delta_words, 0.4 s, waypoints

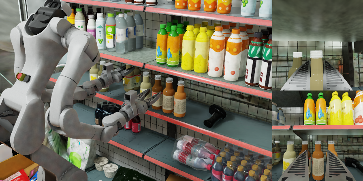R 92 664 1636, 62 -18 76, 77 0 -63, 60. L -37 658 2052, 69 -16 70, 71 0 -70, 41. Camera 822, 0 37 93, 100 0 0

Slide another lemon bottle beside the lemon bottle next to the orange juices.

R right 0 open 1 L right 21 up 5 near 106 cw 3 close 5
